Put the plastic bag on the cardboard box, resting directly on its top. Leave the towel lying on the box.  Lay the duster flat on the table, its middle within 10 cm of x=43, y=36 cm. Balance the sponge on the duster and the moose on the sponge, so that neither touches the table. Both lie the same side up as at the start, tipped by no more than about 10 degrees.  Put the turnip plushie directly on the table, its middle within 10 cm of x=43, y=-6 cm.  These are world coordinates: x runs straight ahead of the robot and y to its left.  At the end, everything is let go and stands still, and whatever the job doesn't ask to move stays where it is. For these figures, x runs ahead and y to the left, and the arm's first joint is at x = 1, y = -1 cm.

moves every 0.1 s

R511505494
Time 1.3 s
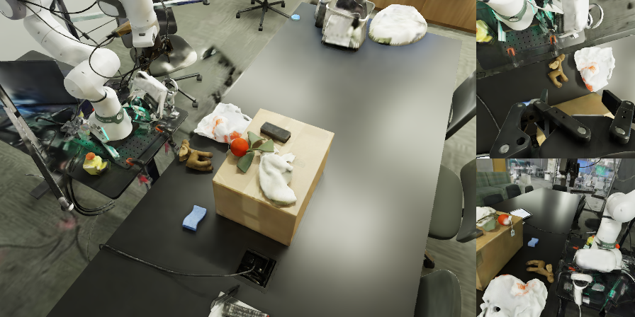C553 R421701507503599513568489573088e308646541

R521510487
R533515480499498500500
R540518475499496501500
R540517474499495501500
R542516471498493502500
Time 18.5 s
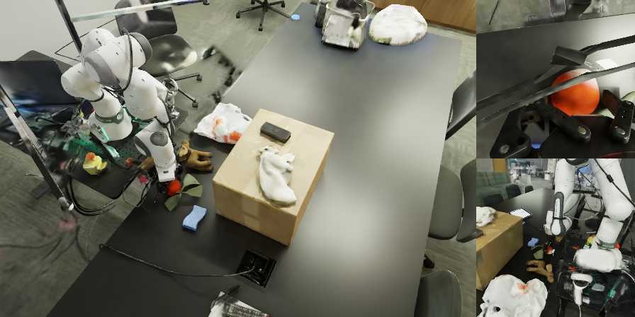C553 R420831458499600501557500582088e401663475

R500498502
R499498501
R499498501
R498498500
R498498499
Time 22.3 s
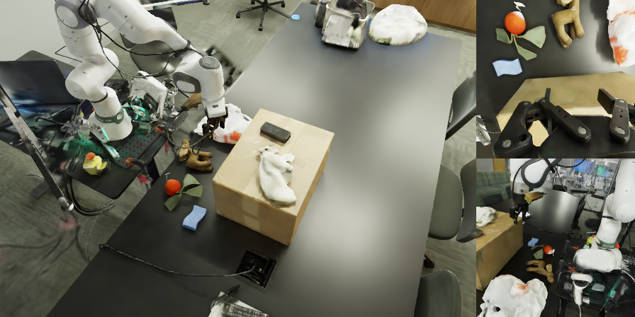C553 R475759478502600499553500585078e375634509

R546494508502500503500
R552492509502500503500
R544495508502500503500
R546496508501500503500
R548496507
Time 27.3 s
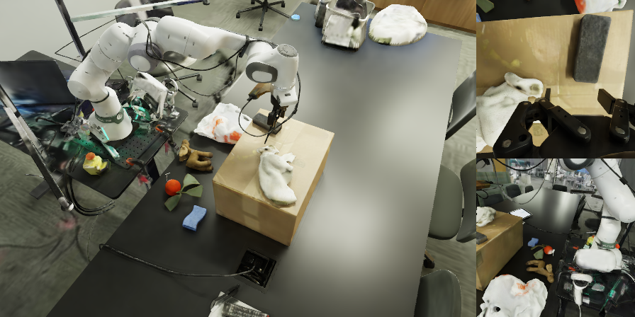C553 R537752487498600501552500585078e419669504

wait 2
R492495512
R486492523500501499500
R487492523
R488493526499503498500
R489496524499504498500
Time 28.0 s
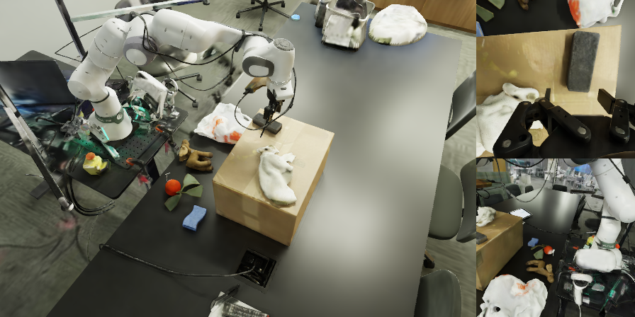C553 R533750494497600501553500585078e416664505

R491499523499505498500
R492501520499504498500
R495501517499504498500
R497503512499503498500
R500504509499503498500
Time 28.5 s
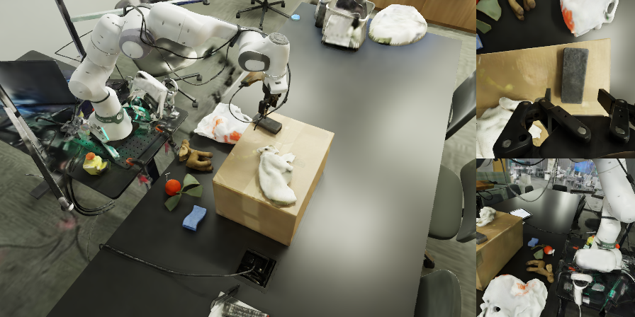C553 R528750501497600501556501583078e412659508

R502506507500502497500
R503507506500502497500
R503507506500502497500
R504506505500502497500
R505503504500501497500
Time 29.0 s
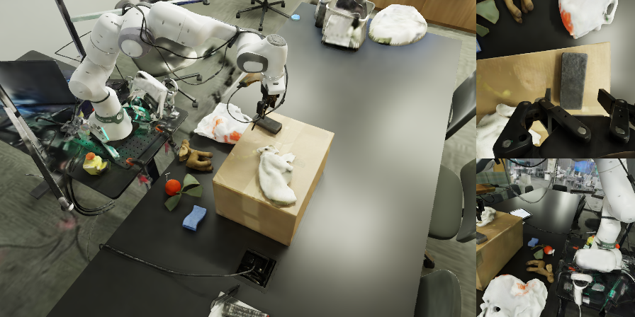C553 R527753503497600501557501582078e412658509

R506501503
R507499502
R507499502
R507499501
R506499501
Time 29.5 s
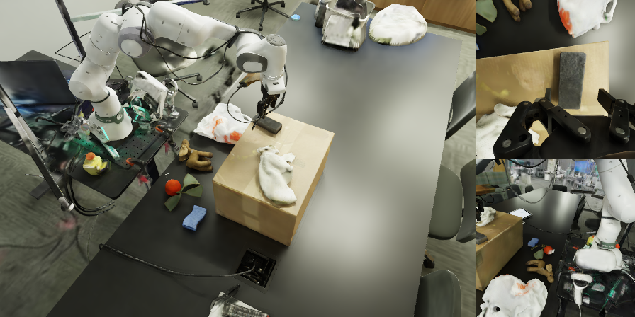C553 R528753503498600501557501582078e412658509

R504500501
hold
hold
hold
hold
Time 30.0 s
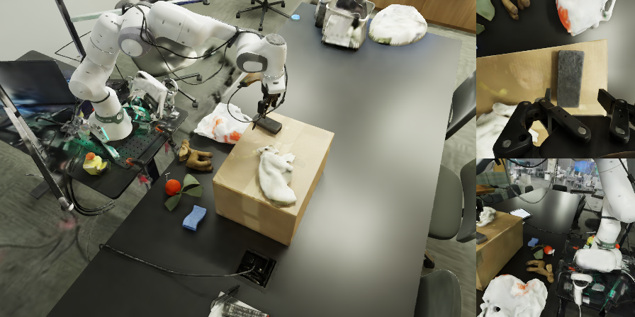C553 R529753503499600500557500582078e412658509

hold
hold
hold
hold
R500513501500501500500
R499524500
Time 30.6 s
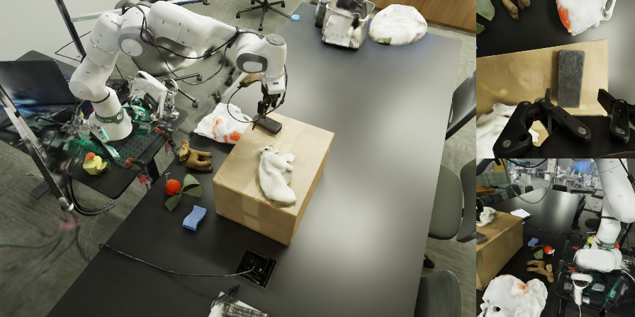C553 R529754503499600500557500582078e412658509

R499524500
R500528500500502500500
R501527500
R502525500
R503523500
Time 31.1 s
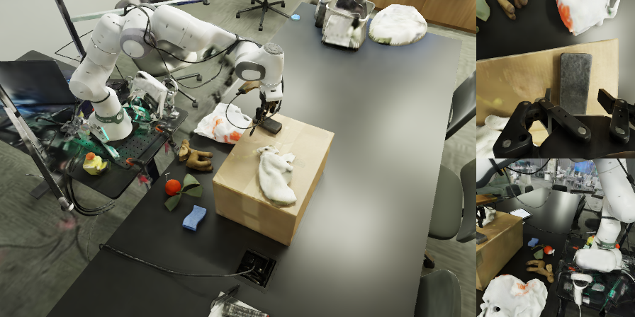C553 R527762503499600500559500581078e413659509

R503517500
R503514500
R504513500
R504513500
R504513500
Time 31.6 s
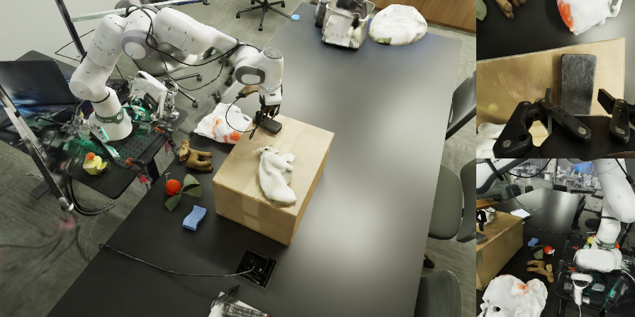C553 R527767503499600500559500581078e414661509

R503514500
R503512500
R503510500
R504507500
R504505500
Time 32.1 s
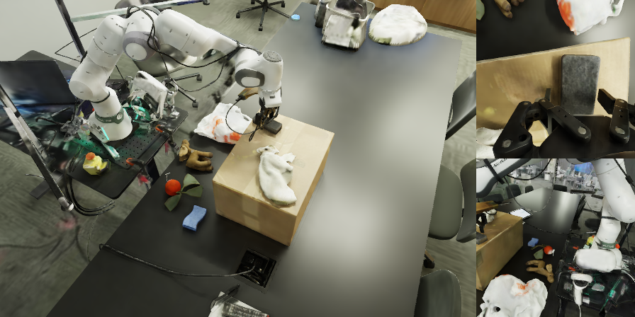C553 R527769503499600500559500581078e415662509

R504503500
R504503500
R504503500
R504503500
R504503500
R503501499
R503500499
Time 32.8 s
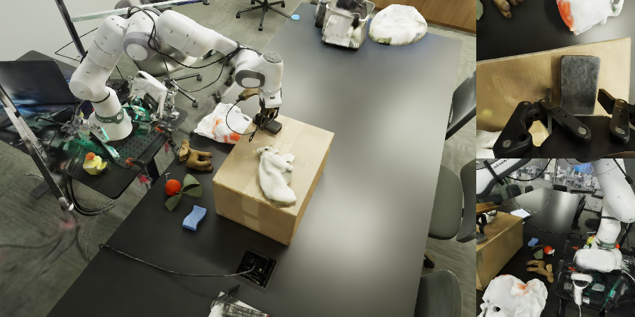C553 R528770503499600501559500581078e415662509

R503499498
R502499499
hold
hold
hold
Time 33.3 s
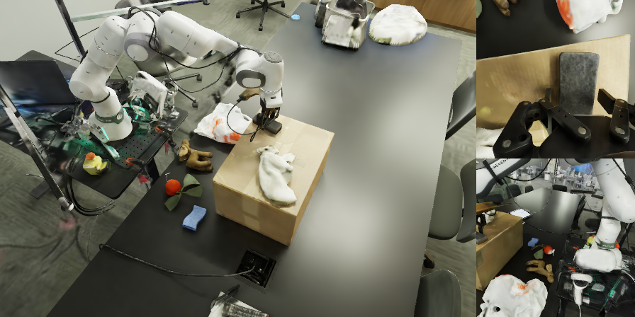C553 R529770503500600500559500581078e415663509

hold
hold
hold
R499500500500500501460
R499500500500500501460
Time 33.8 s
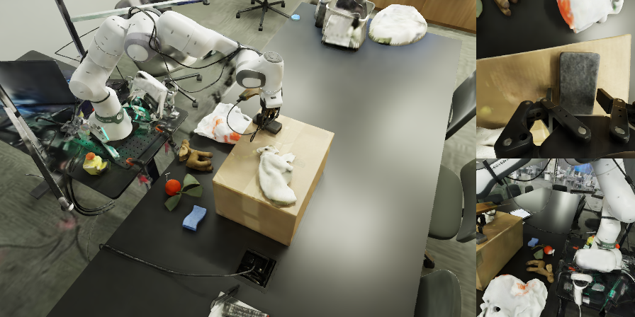C553 R529770503500600500559500581070e416663509

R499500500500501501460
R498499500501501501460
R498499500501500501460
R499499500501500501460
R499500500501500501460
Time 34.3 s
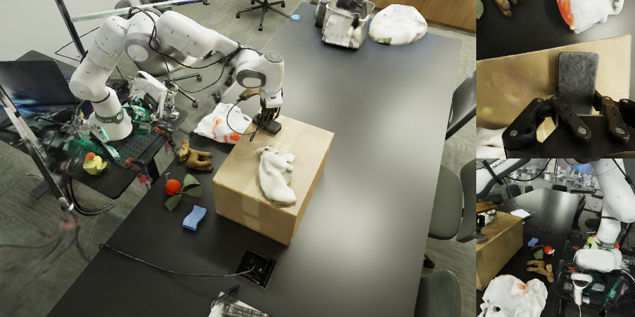C553 R528770503499600500559501580051e416663509

R500500500501500500460
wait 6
R500500502
R500500502
R500500502
hold
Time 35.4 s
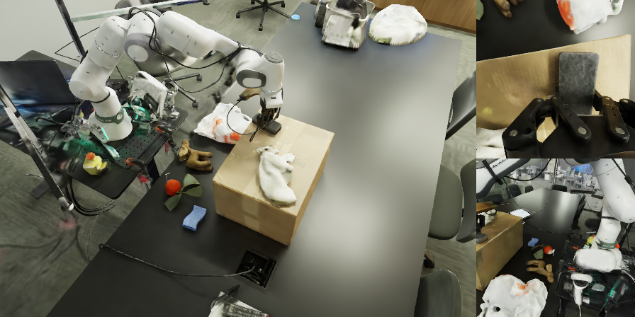C553 R528770503499600500560500580051e416663508

hold
hold
hold
R500490501
R500481501
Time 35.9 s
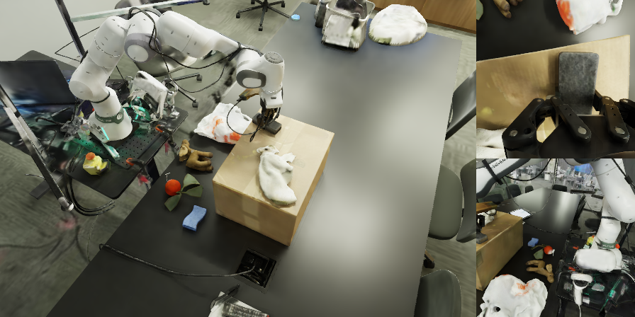C553 R528770503499600501560500580051e416663508

R501474510
R500469518
R499470531
R499474540
R498479542498501502490
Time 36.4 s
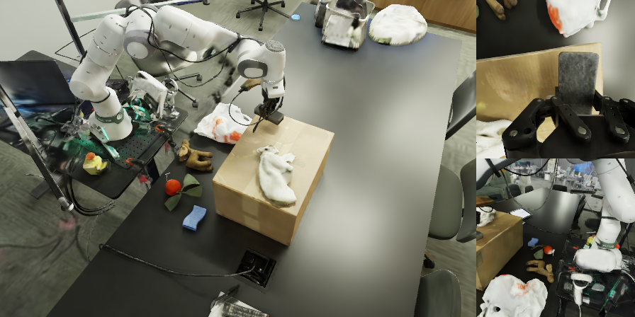C553 R531762512501600502558498582051e414661511

R499484544498502502490
R499486544498502502490
R500488544498503502490
R499490529497503502490
R500493530497503502490
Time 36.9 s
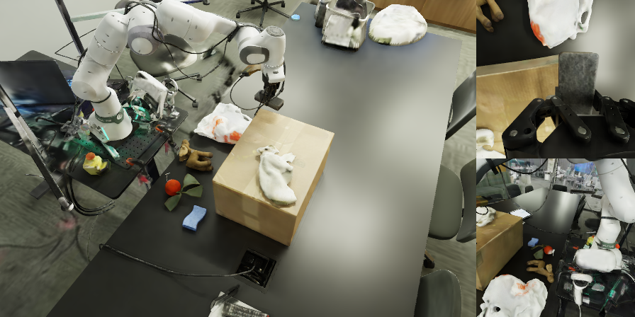C553 R531758529500600503558497582051e415661517

R501496532497503502490
R503498538497502502490
R504504543497502501490
R504508545497502501490
R504512544496502501490
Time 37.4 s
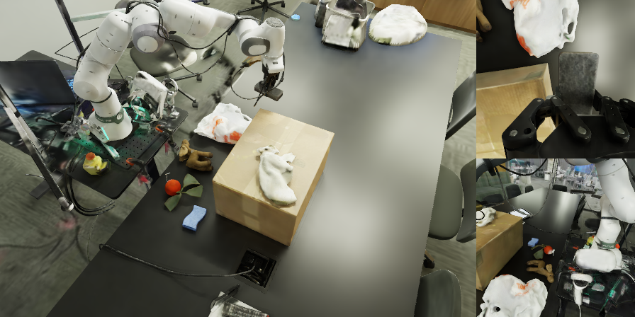C553 R531758545500600504558497582051e416663522

R504518540496502501490
R503524536496502501490
R503528534496502501490
R503533530496503500490
R504536528496504499490
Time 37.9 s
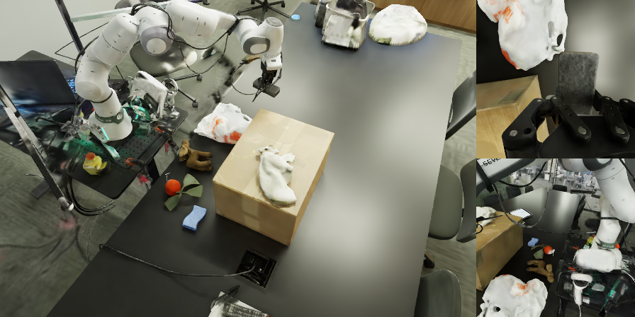C553 R530768561497600504558499581051e419669528

R504538526496504498490
R504540525496507498490
R503540525496509498490
R503541525496511497490
R505528516495509497490
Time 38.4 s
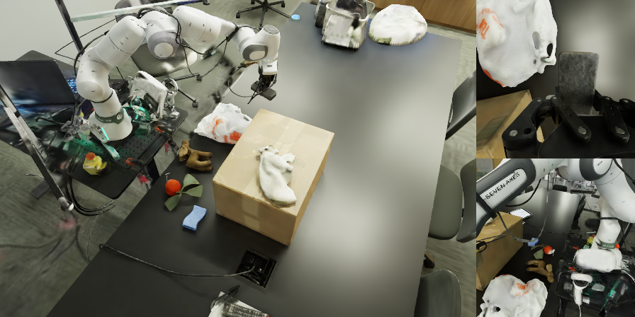C553 R528783572496600505564499577051e422676533

R505528515495510497490
R504529516495512497490
R504534520495513497490
R504528515495510497490
R504530516495511497490
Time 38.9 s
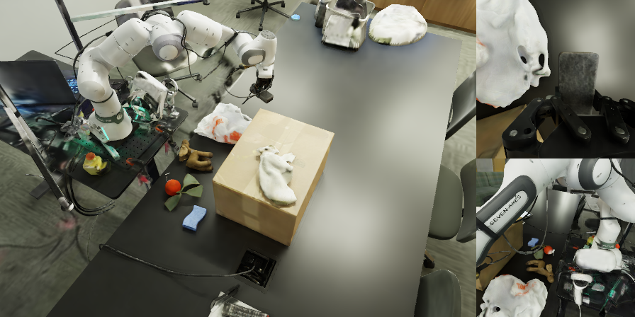C553 R526793579497600504573500568051e424682537

R504532517496512497490
R503536521496514497490
R502541524496514498490
R502544525496515498490
R503544526497515497490
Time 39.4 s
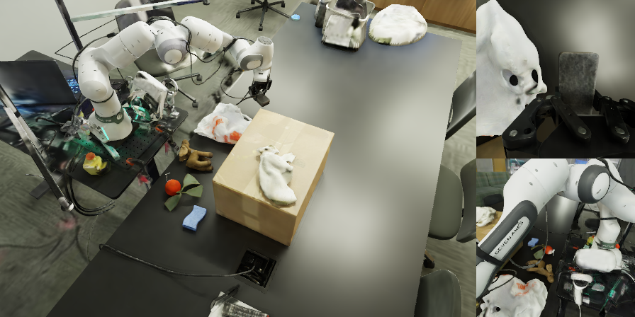C553 R523807587497600502582502557051e426691543

R504545524497515497490
R504546522498514497490
R505545521498513497490
R507533515498510497490
R508530511498507497490
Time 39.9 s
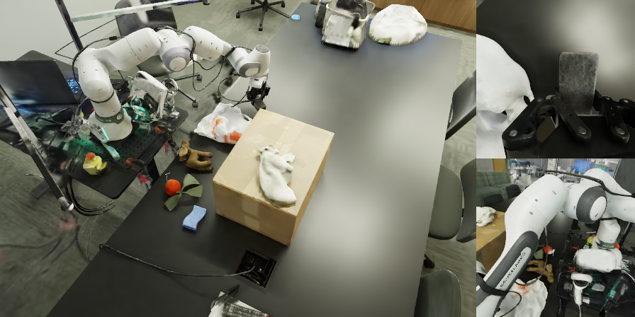C553 R522821594497600502589502545051e426703548

R508527508498505497490
R508526506498504497490
R507525506498504497490
R506521505498503498490
R506517505498503498490
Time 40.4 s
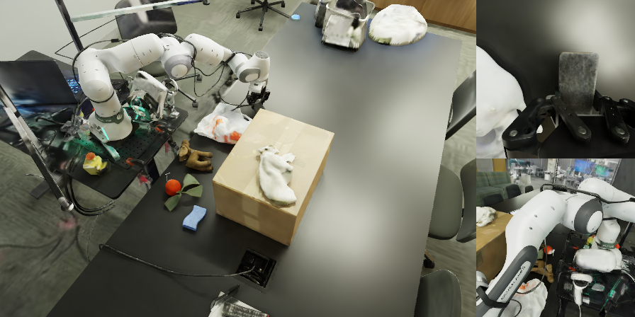C553 R522831596497600503591501542051e426713549

R505514504498502498490
R504512503497502498490
R503511502497501498490
R502511502497501498490
R502510502497501499490
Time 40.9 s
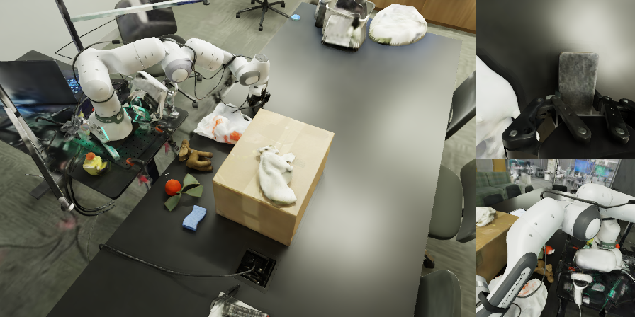C553 R523835596498600503591500541051e426718549

R502507501497501499490
R501505501497501499490
R500502501497501499490
R500501501497501499490
R500500501497501499527
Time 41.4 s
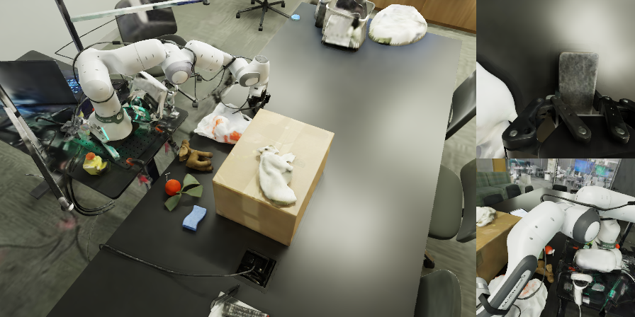C553 R524837597499600503591500541051e426721549

R500500501497501499527
R499500501497501500527
R499501501498501500520
R499501499498501501512
R499501498
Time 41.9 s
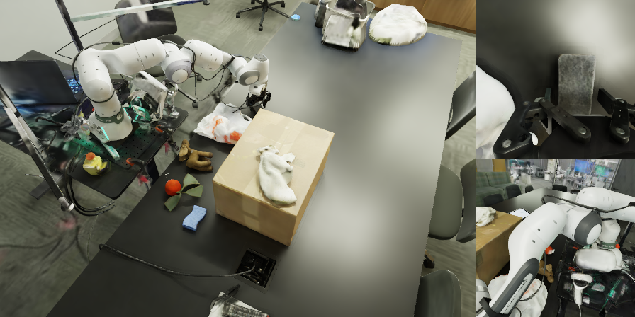C553 R523837597500600500592500540078e425722551

R500500498
R500500499
hold
hold
hold
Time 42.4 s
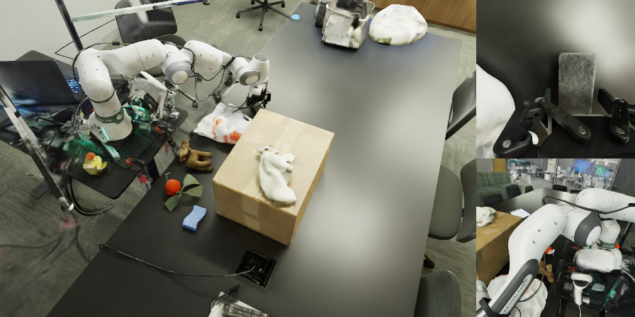C553 R524837597499600500592501540078e425722551

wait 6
R499484500
R499469499
R497448498
R493432495
R484424489500497501500
R474421483500494502500
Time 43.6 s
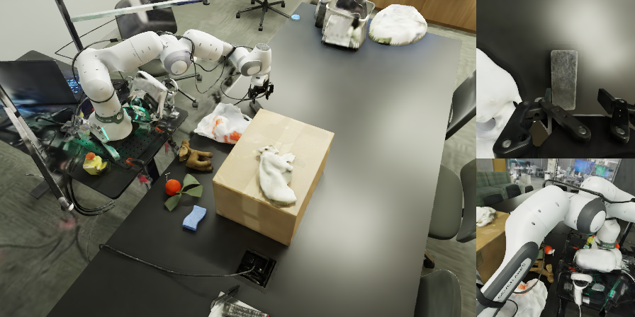C553 R526819597501600501592499540078e425708550

R461428474500488502510
R451436468500483502510
R444452464500481501507
R439466462500481501500
R439477463500481500500
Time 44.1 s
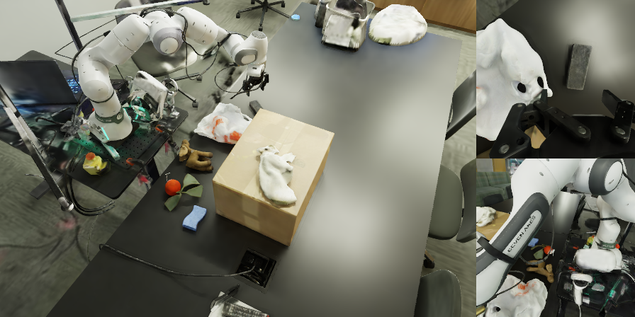C553 R518801589499600501585501552088e421682545

R441483464500481499500
R443485464500481498500
R445486464500481498500
R447486464500481497500
R448487464500481497500
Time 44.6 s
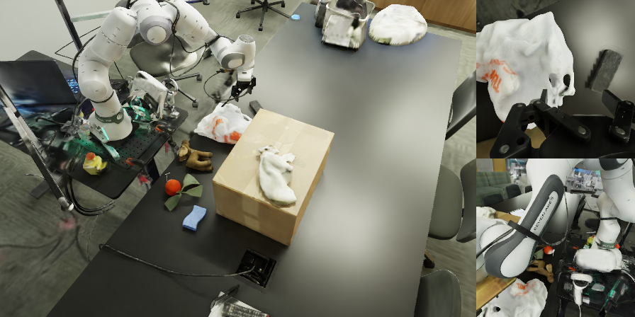C553 R501798576496600500573503568088e414664537

R450488465500481497500
R451490465500481497500
R452493465501481496500
R454495466501481496500
R465494476501485496500
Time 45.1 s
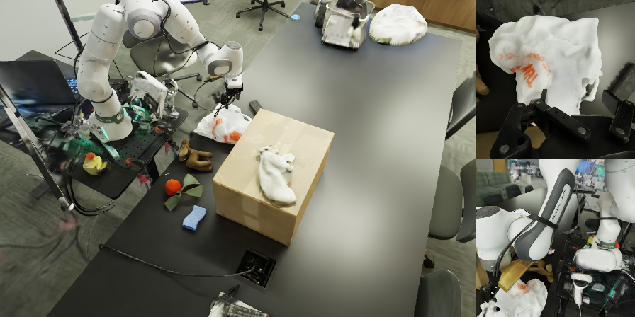C553 R486799563496600500560503580088e408655531

R468496479500487496500
R473497483500489496500
R474499484500490496500
R477499485501491496500
R481498488501492496500
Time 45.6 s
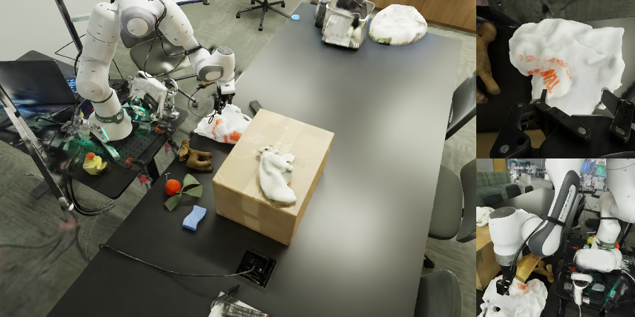C553 R478801557495600500553503585088e405652528

R485498491501493496500
R489498494501494496500
R491498495501494496500
R492498496500494496500
R493499496500494496500
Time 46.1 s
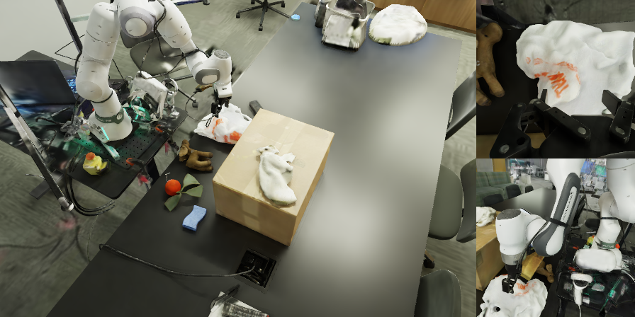C553 R475803554495600500551503586088e405651527

R493500496500495495500
R495498497501495495500
R496497497501496496500
R498496497500496496500
R499495498500496496500
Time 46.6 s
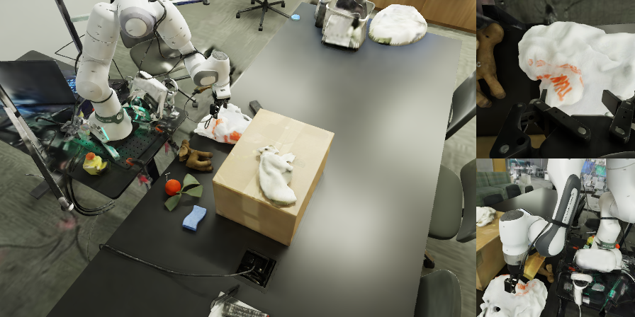C553 R473804553496600500551502586088e405651527

R500494499500496496500
R500494499500496496500
R499494499500496497500
R498495499500498498500
R498496499
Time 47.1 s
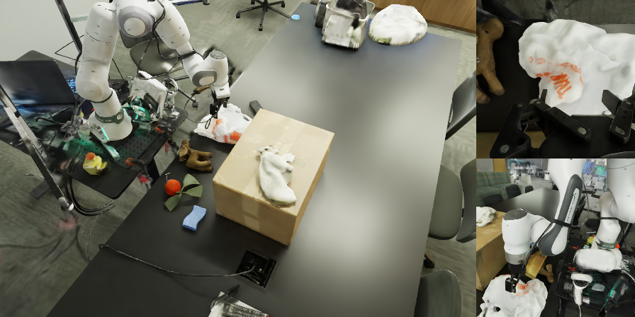C553 R473803553499600500548501588088e404651527

R499497500
hold
hold
hold
hold
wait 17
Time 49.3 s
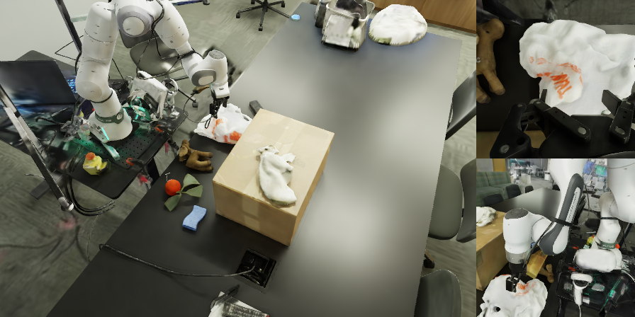C553 R473803553499600500548501588088e404650526

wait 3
R500508503
R502517506500499500500
R502525506
R504530507
R504531505
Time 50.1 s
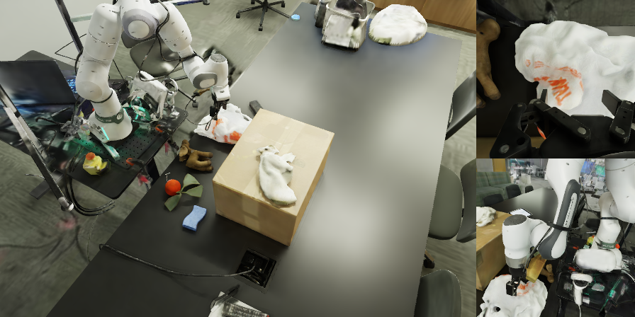C553 R473809555497600501547501588088e407654527

R505528503
R505524501
R506519499
R506513499
R505511499
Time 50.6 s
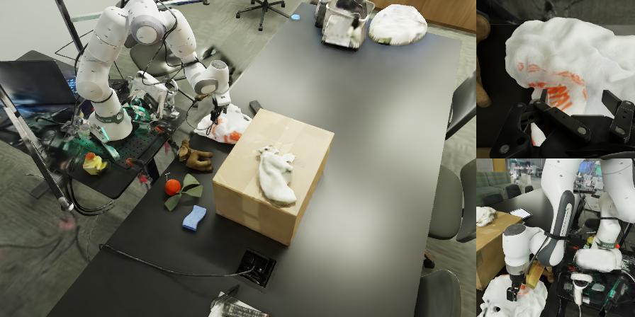C553 R473816555497600501547501588088e412659528

R505510499
R504510499
R504511499
R503510499
R503507499
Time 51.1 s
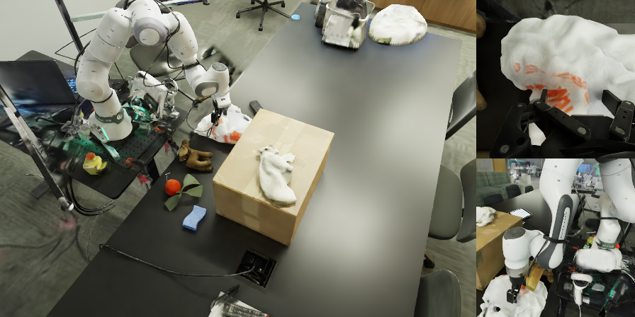C553 R473820555497600501546500589088e414661529

R504504499
R504502499
R504501498
R502500499
hold
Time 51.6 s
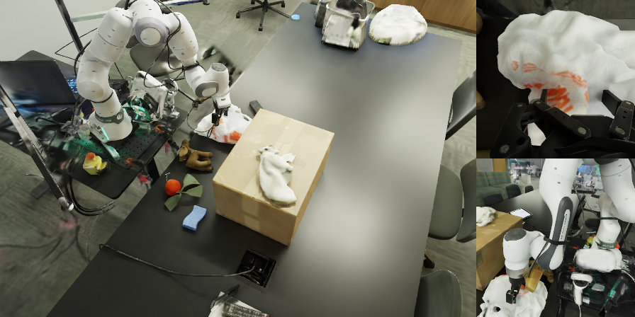C553 R474820555499600500547501588088e414662530

hold
hold
R499500498
R498500499
R498500499
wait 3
R499500500501499500460
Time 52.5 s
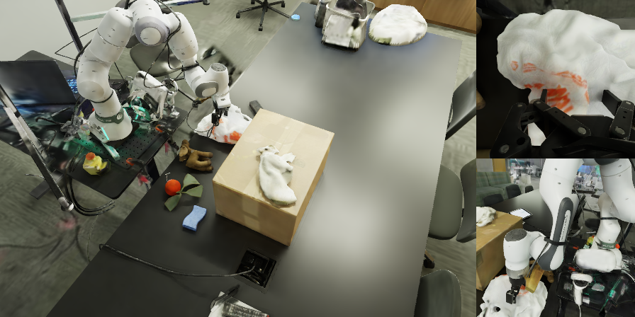C553 R474821555499600500547501588086e414662531

R499499500501499500460
R499499500500499500460
R500499500500499500460
R500499500500499500460
R499500500500500501460
